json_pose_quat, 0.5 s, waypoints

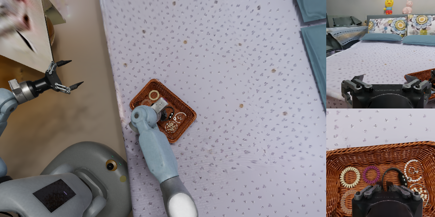R 565 -27 25, 34 -3 -94, -7 -100 1, 12. L 419 325 248, 92 -27 -29, -29 -96 0, 104. Camera 453 -126 1166, 10 9 -99, 68 -73 0
{"right": {"position": [0.565, -0.027, 0.025], "rotation": [0.010, 0.984, -0.033, 0.173], "gripper": 0.012}, "left": {"position": [0.419, 0.325, 0.248], "rotation": [0.085, 0.794, -0.118, 0.590], "gripper": 0.104}}

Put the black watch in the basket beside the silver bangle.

{"right": {"position": [0.528, -0.028, 0.089], "rotation": [0.008, 0.984, -0.033, 0.174], "gripper": 0.023}}
